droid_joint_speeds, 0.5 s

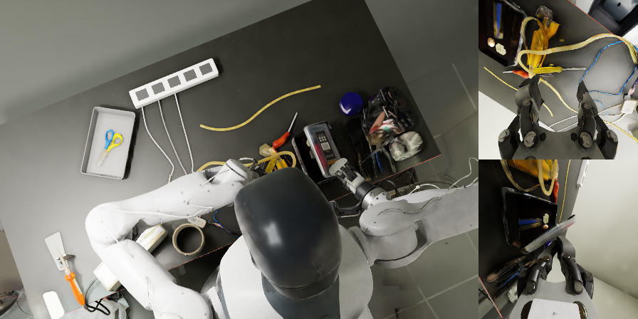R joints -50 10 -24 -139 -145 28 45, 227 -271 112, 85 26 -45, 41 21 89, 0. L joints 6 -67 10 -112 59 -48 -41, 259 -44 93, -3 -33 -94, -51 82 -27, 65. Camera 48 104 1800, 18 -7 -98, -39 -92 0

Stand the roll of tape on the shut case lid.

[0.02, -0.39, 0.00, 0.09, 0.19, -0.19, 0.19, 1.00, -0.11, 0.81, 0.15, -0.43, -0.19, 0.04, 0.15, 0.27]
